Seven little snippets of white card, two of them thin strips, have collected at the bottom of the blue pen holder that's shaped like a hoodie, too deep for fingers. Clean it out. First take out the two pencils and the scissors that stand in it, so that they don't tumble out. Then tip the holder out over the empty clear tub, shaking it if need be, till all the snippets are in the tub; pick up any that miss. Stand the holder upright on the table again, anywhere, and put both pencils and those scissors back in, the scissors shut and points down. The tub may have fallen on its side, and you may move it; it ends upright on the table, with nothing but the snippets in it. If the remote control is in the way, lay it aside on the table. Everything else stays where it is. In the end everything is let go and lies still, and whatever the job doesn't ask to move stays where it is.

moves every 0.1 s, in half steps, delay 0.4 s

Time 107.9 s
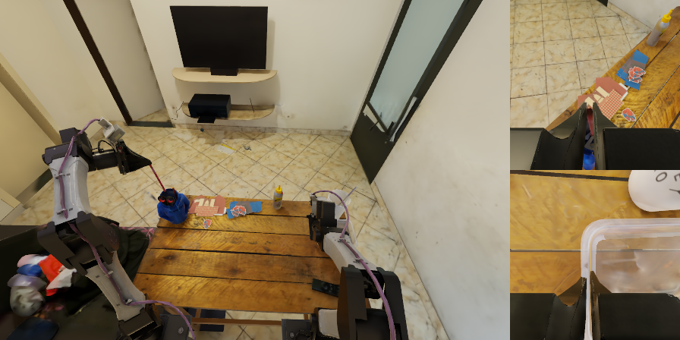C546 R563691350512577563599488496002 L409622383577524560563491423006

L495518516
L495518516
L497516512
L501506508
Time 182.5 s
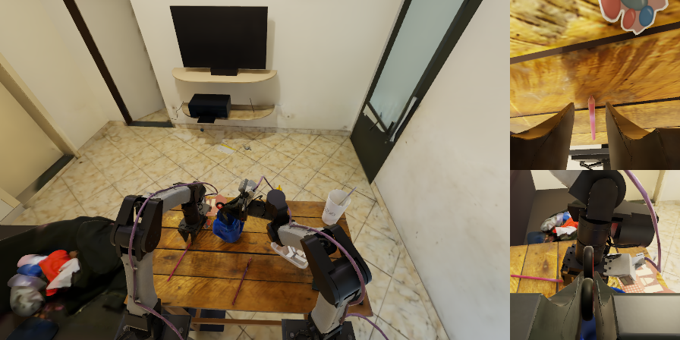C546 R473655352402494520520501598008 L434706347494599487595501467030

R508548493494504496493 L493514483
R507546491494504496493 L495510486
R509540491494504496493 L497506492
R509540491494504496493 L498502498
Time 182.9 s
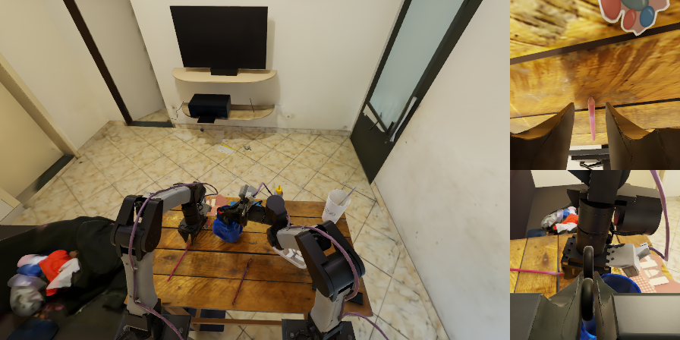C546 R473660352402494521521502598008 L434706346494599486595501467030

R507540491494504496493
R507538491492504497493
R508534493492504497493
R510526493494504496493
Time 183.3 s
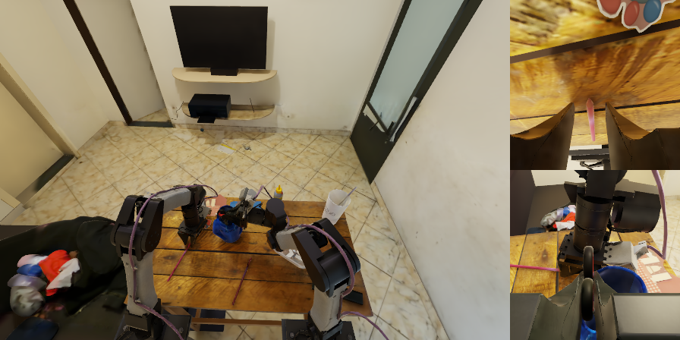C546 R473662352402494521521501598008 L434707345494599485594501467030

R510524493494504496493
R510524493494504496493
R510524493494504496493
R508518495496504498493
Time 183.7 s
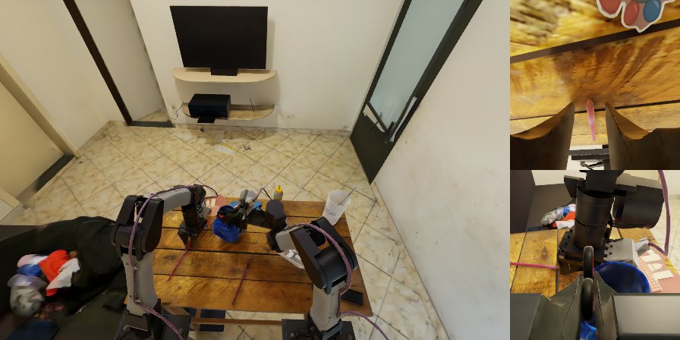C546 R473664351402495520520502598008 L434707345494599485594501467030

R504510500
R504506498
R502504498
hold
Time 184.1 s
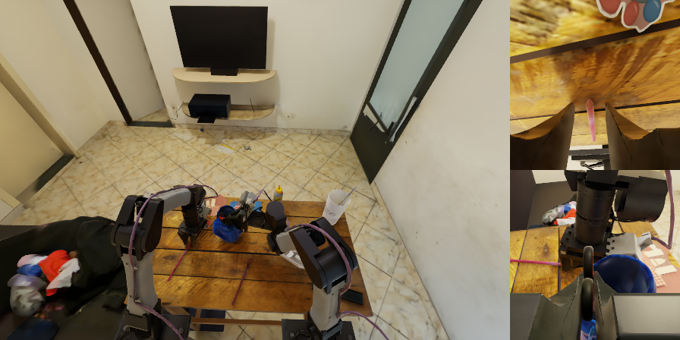C546 R474666351402496522522504598008 L434707345494599485594501467030

hold
R500502498500500500514 L500500500500500500470
R500502498500500500513 L500500500500500500470
R500500500500500500511 L500494498500500500487
